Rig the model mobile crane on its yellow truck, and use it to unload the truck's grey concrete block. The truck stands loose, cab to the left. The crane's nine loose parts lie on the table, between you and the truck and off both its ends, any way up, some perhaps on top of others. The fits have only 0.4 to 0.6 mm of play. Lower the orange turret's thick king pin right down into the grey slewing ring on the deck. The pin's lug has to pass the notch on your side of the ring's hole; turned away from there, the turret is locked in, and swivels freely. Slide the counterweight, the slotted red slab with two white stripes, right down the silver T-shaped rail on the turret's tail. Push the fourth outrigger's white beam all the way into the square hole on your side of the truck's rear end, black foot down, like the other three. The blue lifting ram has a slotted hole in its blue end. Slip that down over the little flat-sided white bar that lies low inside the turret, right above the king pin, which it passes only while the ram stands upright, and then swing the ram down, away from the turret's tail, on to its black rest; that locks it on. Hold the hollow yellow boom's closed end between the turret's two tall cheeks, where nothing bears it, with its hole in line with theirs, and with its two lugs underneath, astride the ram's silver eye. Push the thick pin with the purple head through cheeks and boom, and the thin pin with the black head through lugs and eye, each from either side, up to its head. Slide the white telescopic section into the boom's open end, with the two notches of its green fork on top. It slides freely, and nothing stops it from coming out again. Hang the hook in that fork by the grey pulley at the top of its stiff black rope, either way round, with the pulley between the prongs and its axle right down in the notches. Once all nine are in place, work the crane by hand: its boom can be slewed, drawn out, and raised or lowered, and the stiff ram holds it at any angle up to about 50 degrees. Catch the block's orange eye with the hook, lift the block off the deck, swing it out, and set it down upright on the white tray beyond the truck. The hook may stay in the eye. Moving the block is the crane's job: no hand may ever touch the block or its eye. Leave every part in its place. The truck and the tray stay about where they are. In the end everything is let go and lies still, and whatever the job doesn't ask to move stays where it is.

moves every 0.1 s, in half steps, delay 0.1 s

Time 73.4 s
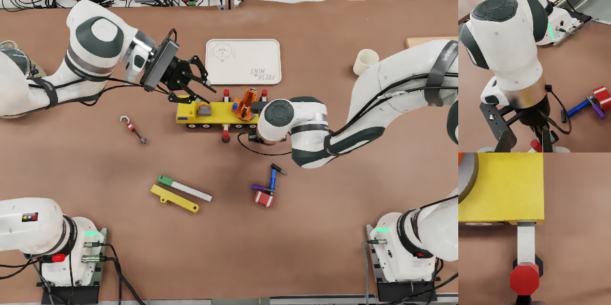C569 R532749352500598520600500499000e609601309 L490674353579554471446538425031e386586275

R503492504
R503492504
R503492504
R503492504
R503492504
R503492504
R502494492
R499494481500500500500
R500464470
R499434459
R503420438499474493540
R511416420501448485540
R516440409503424477540
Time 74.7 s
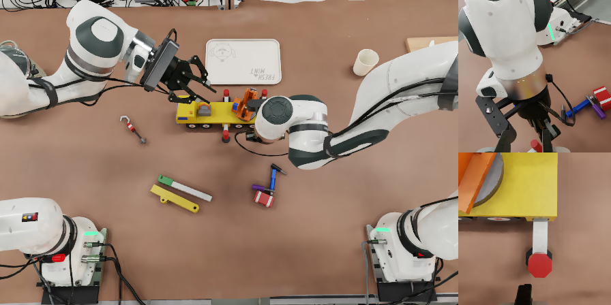C569 R529739348500598521599498511016e611597304 L490674353579554471446538425031e386586275

R520462407503412472540
R520480407502404471540
R518490410500402470540
R516492414498402470527
R514490417499402468514
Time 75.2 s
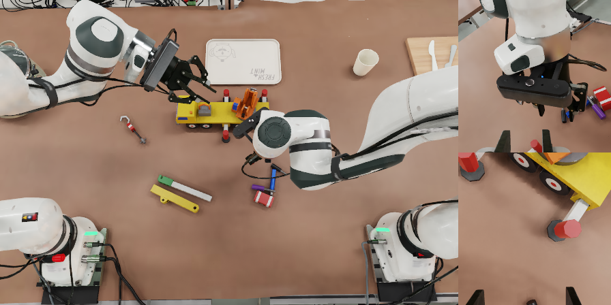C569 R530732334504597525572480567082e614592292 L490674353579554471446538425031e386586275

R513486416497400467500
R510484417498400465500
R509484414498400465500
R509484414498400465500
R510484413496402464500
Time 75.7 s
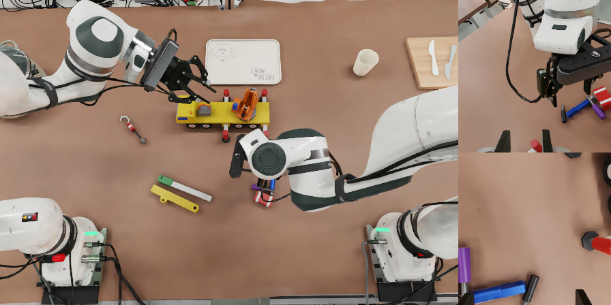C569 R529729321508596528508471595084e614591286 L490674353579554471446538425031e386586275

R509484414495402463500
R508482416495402463500
R508482416495402463500
R507482418493402462500
R507482418493404462500
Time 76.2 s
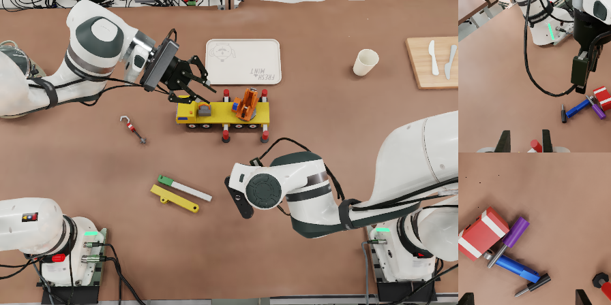C569 R529725308512594532441481579084e615589279 L490674353579554471446538425031e386586275

R505484426494414465500
R504486432494424469500
R501490446494446477500
R502492458495462484500
R500496470496480491500
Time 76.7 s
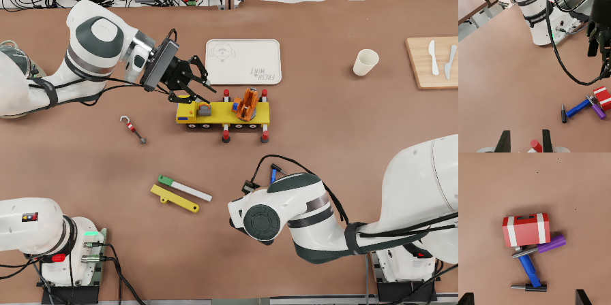C569 R530723299515592536410498543084e615589275 L490674353579554471446538425031e386586275

R501498478496490495500
R501498480
R501500480
R501500480
R501500480
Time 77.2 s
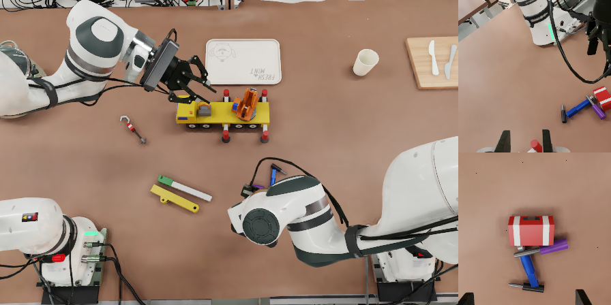C569 R530723298515592536408500539084e615589275 L490674353579554471446538425031e386586275

R500500482
R499498488
R500498496
hold
R503500504
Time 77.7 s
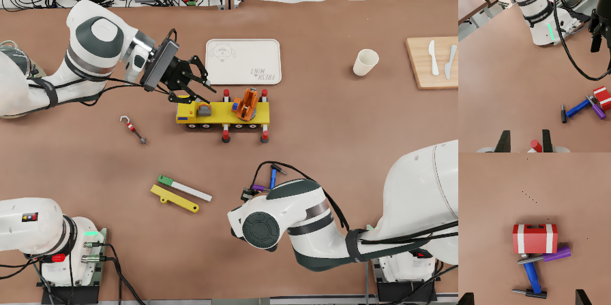C569 R529723295515593535408500539084e615589274 L490674353579554471446538425031e386586275

R503500504
hold
hold
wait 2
R500510500505500498500
R500520500512500495500
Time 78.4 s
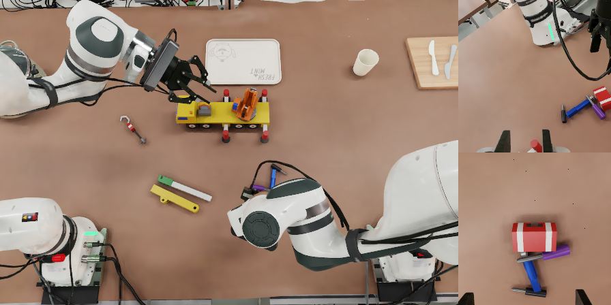C569 R530722296515592535408501539084e614589275 L490674353579554471446538425031e386586275

R496546500526500489500
R485574494535502485500
R474604484537504481500
R464626479535508480500
R462620482526508485500
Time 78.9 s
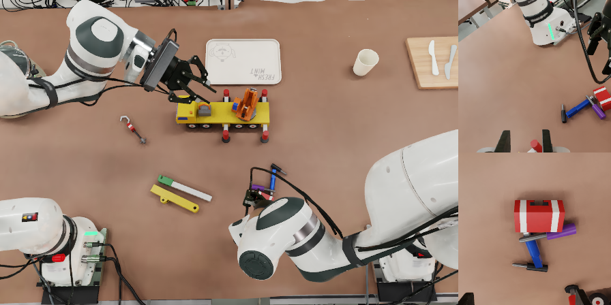C569 R532727297523577559407500537084e604595283 L490674353579554471446538425031e386586275

R464606488520508488500
R469574495510506494500
R470544500504504500500
R474524502502502505500
R477516501502502508500
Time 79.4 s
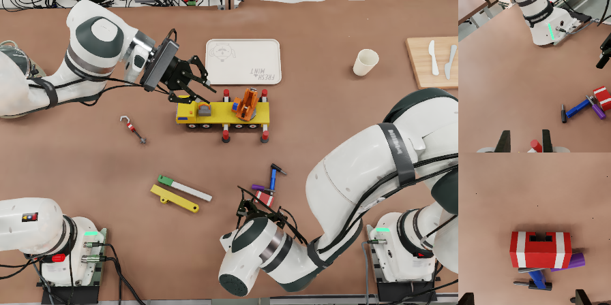C569 R530738296531571563408504540084e586607291 L490674353579554471446538425031e386586275

R482516500503500506500
R484518501502500505500
R488518498
R492518494
R495516493
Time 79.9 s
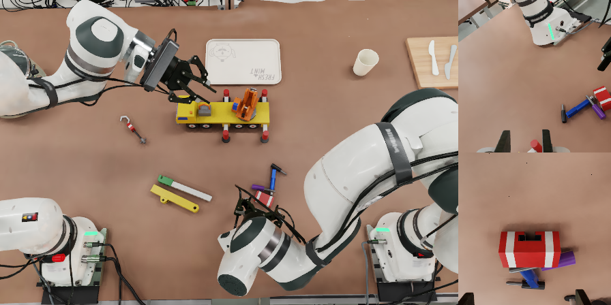C569 R528739296529571565408501540084e585608291 L490674353579554471446538425031e386586275

R497510496
hold
hold
R501496503
R503496504
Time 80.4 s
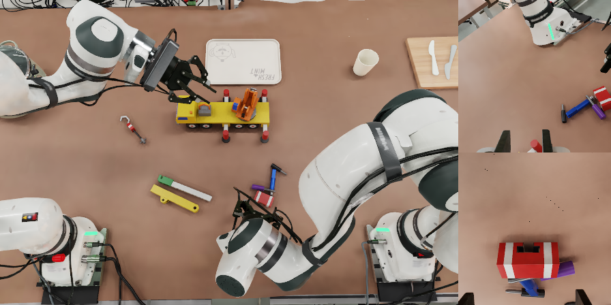C569 R527741296529571564409502540084e584610293 L490674353579554471446538425031e386586275

R504496502
R504496502
R504498502
R504498502
R504498502
R504498502
R504506505
R505514507
R508532515
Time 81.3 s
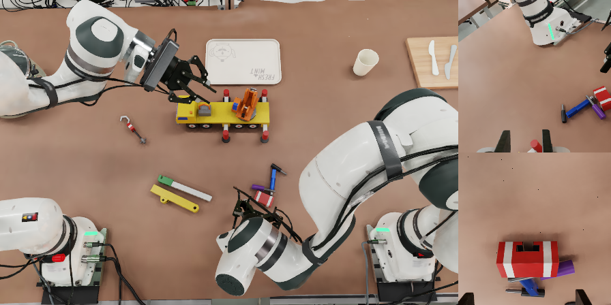C569 R528741296529571564409502540084e583610293 L490674353579554471446538425031e386586275

R510552523
R512562529
R515566528
R512560524
R511550522
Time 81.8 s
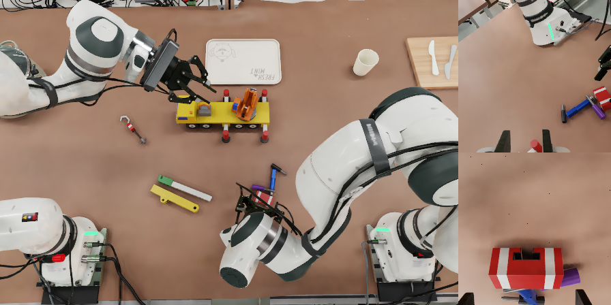C569 R530748302530570565408502539084e582612295 L490674353579554471446538425031e386586275

R506538514
R504530509
R503522504
R500518500
R499516497
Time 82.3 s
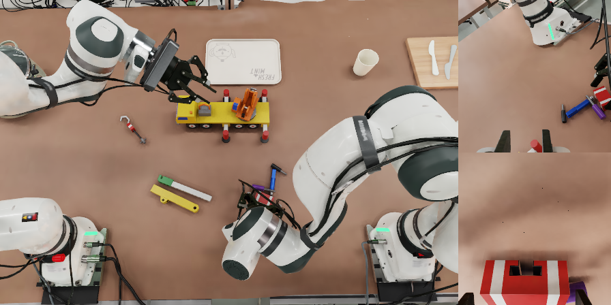C569 R531751304530570565408503540084e581614297 L490674353579554471446538425031e386586275

R498516499
R498516499
R499516497
R501514498
R501510498
R498504499
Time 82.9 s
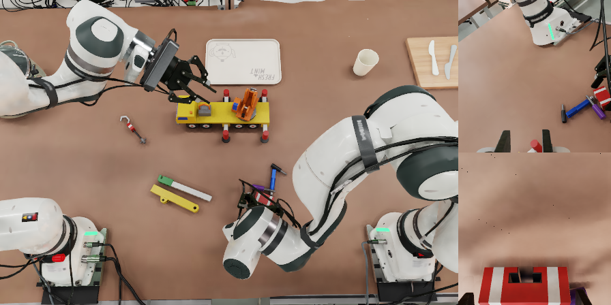C569 R532753304530571564408502540084e581615298 L490674353579554471446538425031e386586275

hold
hold
R498496499
R498496499
hold
R498496499
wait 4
R499496502502502501460
R499496502502502501460
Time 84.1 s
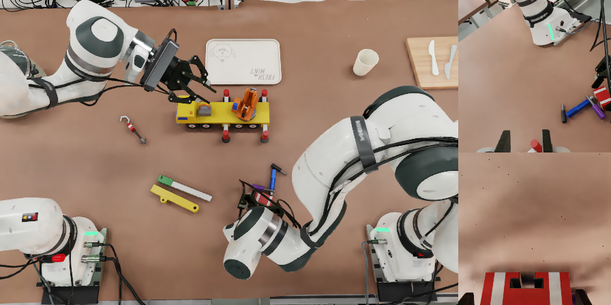C569 R532754303529571564408502540083e581615298 L490674353579554471446538425031e386586275

R499496502502500501460
R499498502500500500460
R499498502500500500460
R499498502500500500460
R499498502500500500460
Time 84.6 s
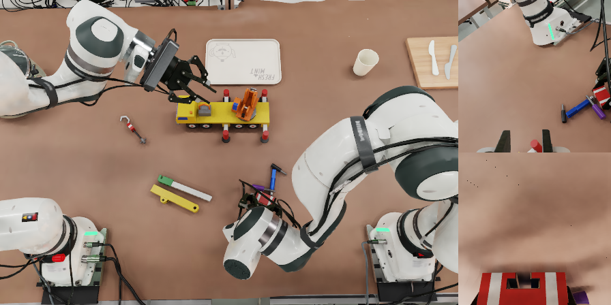C569 R531754304529571564409501541063e581614297 L490674353579554471446538425031e386586275

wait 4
R500486500
R500472500
R500442500
R503416499
R508414498
R516420499
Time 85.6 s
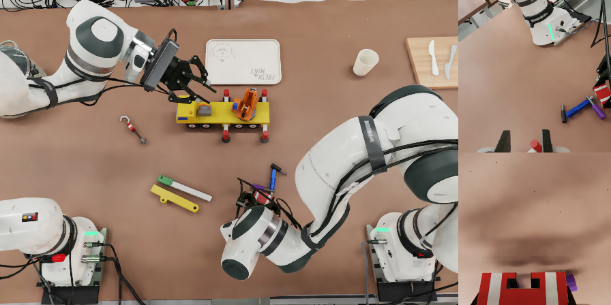C569 R528746303528572564409499541063e583611295 L490674353579554471446538425031e386586275

R523448503498500495490
R529472504499500493490
R529490504498502492490
R527498501496502491490
R524498501495502493490
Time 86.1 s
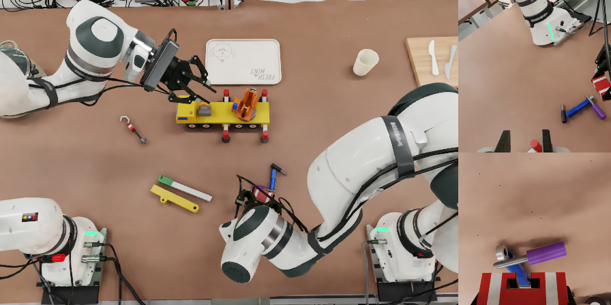C569 R528740304527571565408498540063e588606293 L490674353579554471446538425031e386586275

R522498501495502493490
R518498500497500494490
R512496499
R505496498
hold
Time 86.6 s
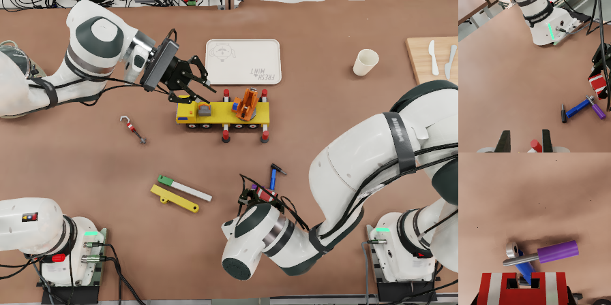C569 R531740304530571564409502541063e588606294 L490674353579554471446538425031e386586275

hold
hold
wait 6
R500492504496500503490
R498482508491500504490
R497456523479500509490
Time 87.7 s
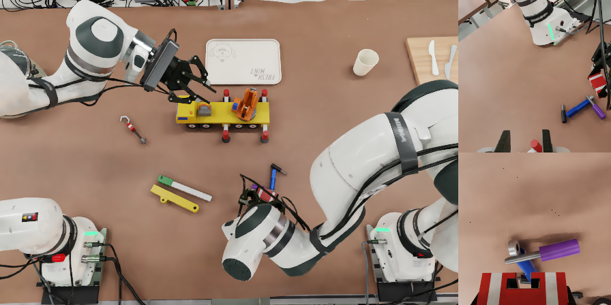C569 R531739304530572563409502541063e592604293 L490674353579554471446538425031e386586275

R494434537470500514490
R493408569459500521490
R492392596452498527490
R491390624450498530490
R492396643452498531490
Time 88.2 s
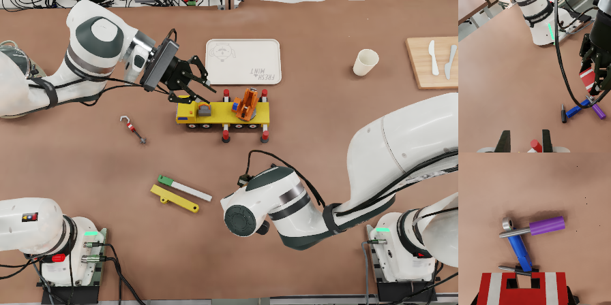C569 R529725314523590536409506541063e608594288 L490674353579554471446538425031e386586275

R490414651454498532490
R483434652452498531490
R475454654450498530490
R466466658447500528490
R457480663442500528490
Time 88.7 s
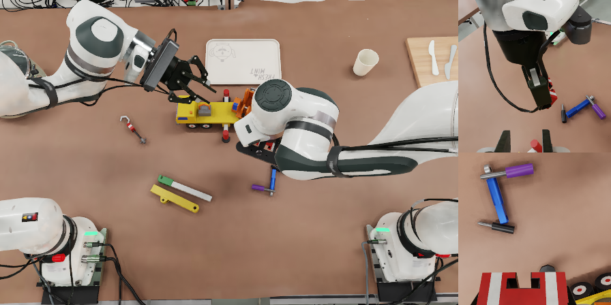C569 R531709343505600508408502538063e619590285 L490674353579554471446538425031e386586275

R452496663438500528490
R446514666430500529490
R445528672427502531490
R444544674420502535490
R446552666420504535490
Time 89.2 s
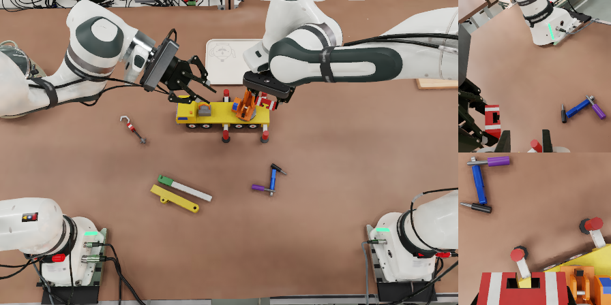C569 R528705370490595471407501536063e619601312 L490674353579554471446538425031e386586275

R455554632436504527490
R460568614438504528490
R460568592444504525490
R468564574451504519490
R475578557467506512490
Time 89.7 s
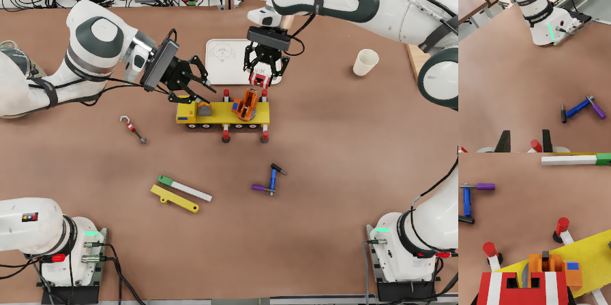C569 R524710389476576439406498535063e616629339 L490674353579554471446538425031e386586275

R480594537478506507490
R486592522487504502490
R493582512492504498490
R499562511496504495490
R503548511496504495490
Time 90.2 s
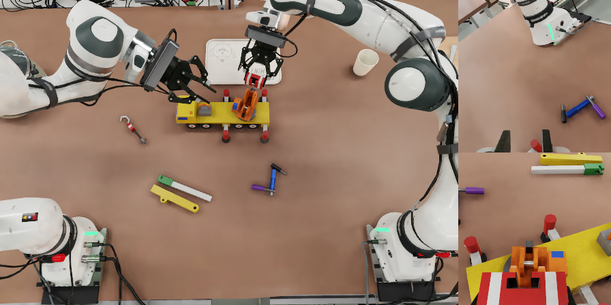C569 R521720392472569434407497536063e611645345 L490674353579554471446538425031e386586275

R507540513496504495490
R507540513496504495490
R509544509496504495490
R509546509496504495490
R505544507496504495490
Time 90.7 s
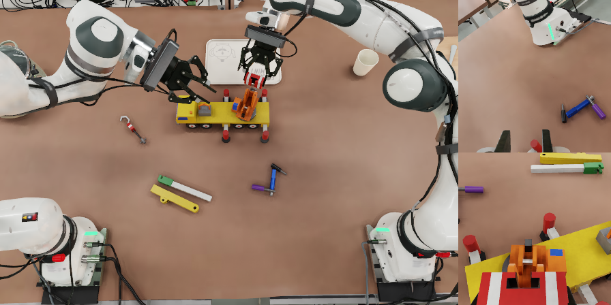C569 R521721393472569434407497536063e611647345 L490674353579554471446538425031e386586275

R503532506
R501518507
R502504505
R502494505
R504492502
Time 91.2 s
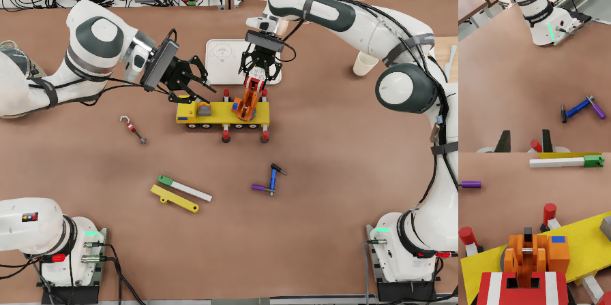C569 R521725394471568433407498538063e610652346 L490674353579554471446538425031e386586275

R503494499
R504498497
R503498495
R502496496
R502496496
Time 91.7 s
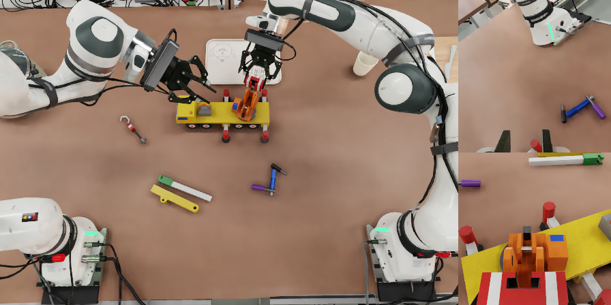C569 R522725394472569433407499538063e609652346 L490674353579554471446538425031e386586275

R502496496
R504496497
R504498497
R505500496
R503500495
R504502497
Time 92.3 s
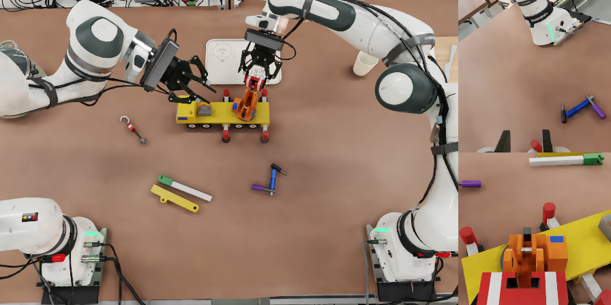C569 R521725394472569433407499538063e609651346 L490674353579554471446538425031e386586275

hold
R504500502
R503500504
hold
hold
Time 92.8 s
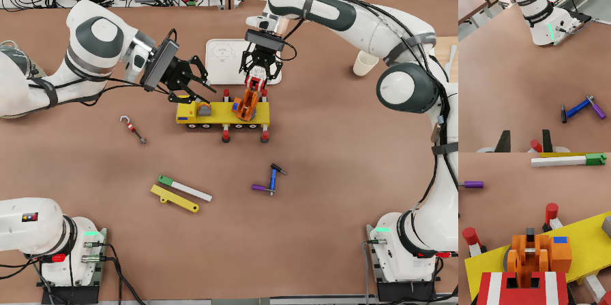C569 R522725394473569433407500538063e610651346 L490674353579554471446538425031e386586275

R496500500
R496500500
R496500500
hold
hold
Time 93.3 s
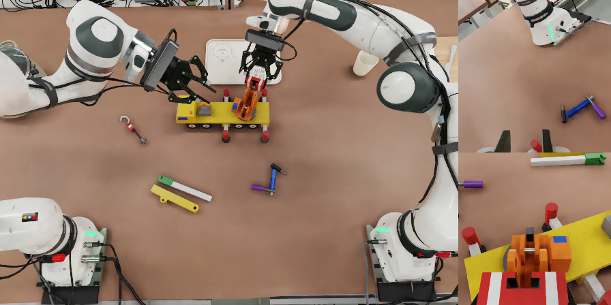C569 R522725393472569433407500538063e610651346 L490674353579554471446538425031e386586275

R499504502
R500506500
R500512500497500501490
R500518500
R499518502
R501522503495500502490
R501520503
R500518504
R499514506
R499510506
R499508506
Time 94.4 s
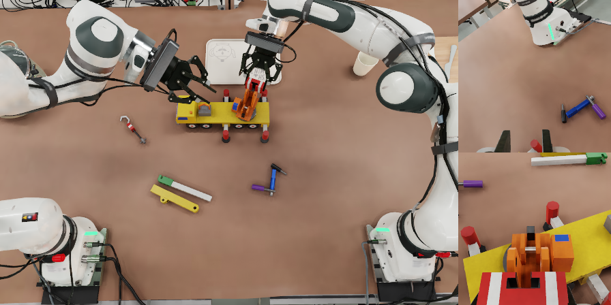C569 R522727393473568432407500538063e610652346 L490674353579554471446538425031e386586275

R499508506
R498506508
R496502512
R493498510
R491498509
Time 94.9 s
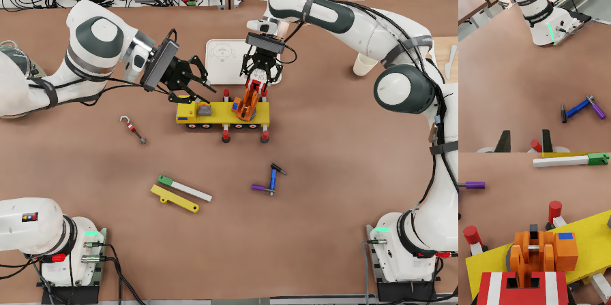C569 R523728393473567431407501538063e609654346 L490674353579554471446538425031e386586275

R494498508
R497498505
hold
R504498502
R504498500
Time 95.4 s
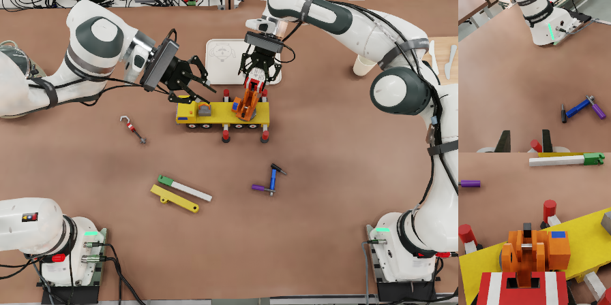C569 R522728394472567431408500538063e608655346 L490674353579554471446538425031e386586275

R504498497
R504496497
R502496496
R502496496
R502496496
R502496496
R502494496
R504494497
R504494497
R501494498
R501496498
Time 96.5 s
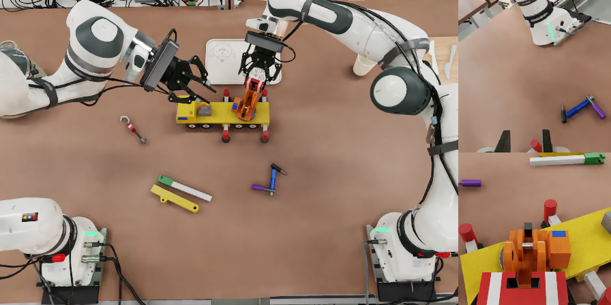C569 R522728394472567432407500538063e608655346 L490674353579554471446538425031e386586275

Re507486499
Re506488501
Re506488501
Re506490501
Re506490501
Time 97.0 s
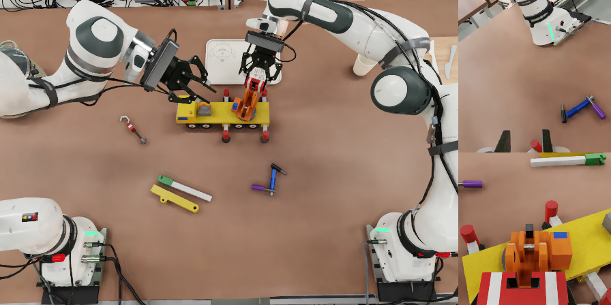C569 R522727394472567431407500538063e608655346 L490674353579554471446538425031e386586275

Re506490501
R500504500e506492501
R500508500e504494500
R500512500
R499516502
R496512503
R496512503e504498502
R496512503e504498502
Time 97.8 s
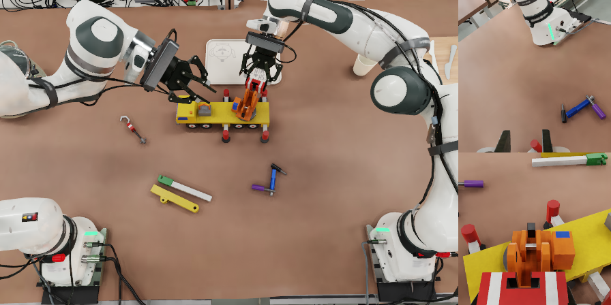C569 R522728393472567431407500537063e609655346 L490674353579554471446538425031e386586275

R496512503
R496512503
R496512503
R496512503
R496512503
R496512503
R496512503
R496512503e504498502
R496512503e504498502
R496512503e504498502
R497504505e500502500
R499496506e497506501
R500498504
R501498503
R500498500
R499500497
R498500499
R497500501
R500502504
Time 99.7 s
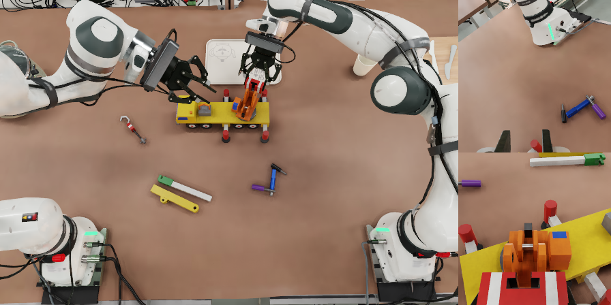C569 R522728394472567431407499538063e608655346 L490674353579554471446538425031e386586275

R501502507
R503504506
R508504506
R507504504
R509506500
R505506498
R502506496
R501508498
R497508501
R498508504
R501510507
R502510505
R504510502
R504510502
R504510502
R504510502
R504510502
R504510502
R504510502
R504510502
R504510502
R504510502
R504510502
R504510502
R504510502
R504510502
R504504502
R502496501
R504490502
R504482502
R504482502
R504482502
R504482502
R504482502
R504482502
R504482502
R504482502
R504484502
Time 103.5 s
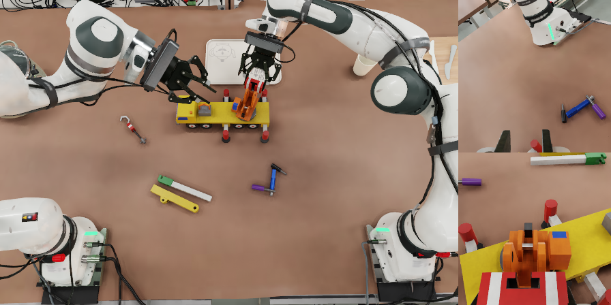C569 R521728394472568432407499537063e608655346 L490674353579554471446538425031e386586275

R504488500
R505492498
R504496497
R502498496
hold
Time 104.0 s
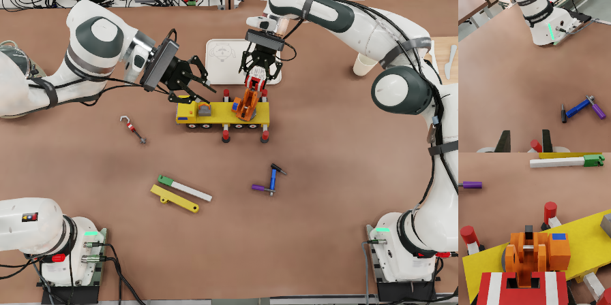C569 R522726394472567432407500538063e609654346 L490674353579554471446538425031e386586275

hold
R499502497
R499506497
R499510497503500499490
R499512497e509484500
R499512497
R500510500
R499508502
R501508503
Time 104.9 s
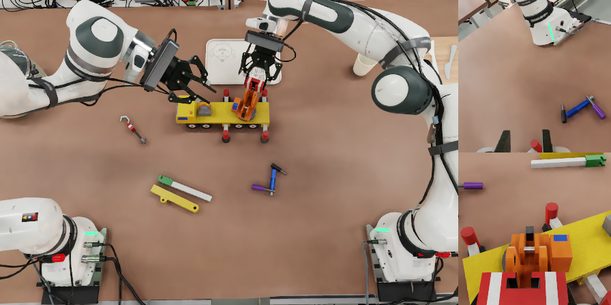C569 R522727393472567431407500537063e609654346 L490674353579554471446538425031e386586275

R501508503
R502506501
R502504501
hold
hold
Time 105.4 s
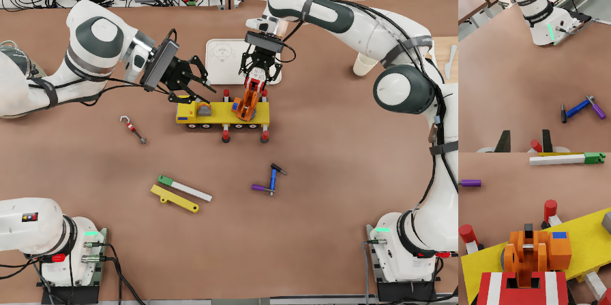C569 R522727394472568432408500538063e609653346 L490674353579554471446538425031e386586275

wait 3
R500506500
R500510500
R500514500
R500516500
R500512500
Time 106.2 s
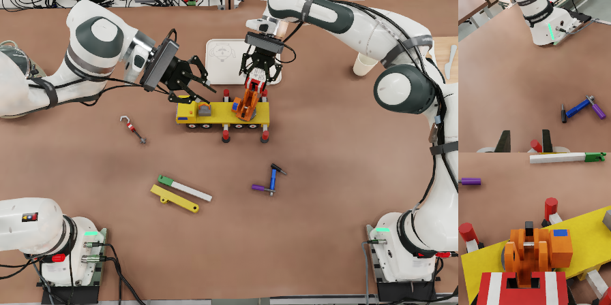C569 R522728394472568432408500538063e609653346 L490674353579554471446538425031e386586275

R498512499
R498512499
R498510499
R498508499
R498508499
R498508499
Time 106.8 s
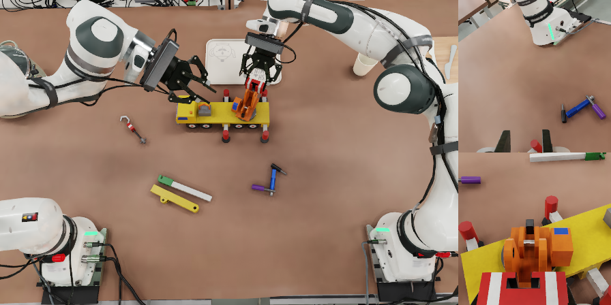C569 R522729394472568433408500538063e609653346 L490674353579554471446538425031e386586275

R498508499
R496506498
R496506498
R496504498
R496504498
R496504498
R496504498
R496504498
R500500500500504500490
R502496501500508500490
R504496497500508500490
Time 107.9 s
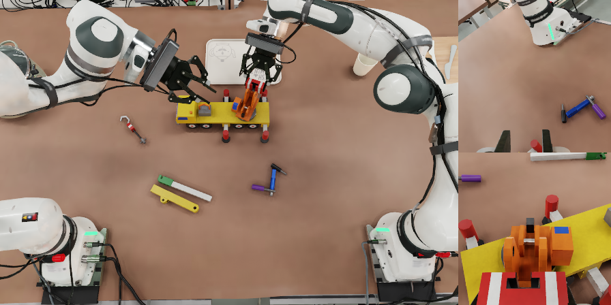C569 R522730394472569433408499538063e610653346 L490674353579554471446538425031e386586275

R507488495498506499490
R506478492
R502470492
R498468495
R497468496
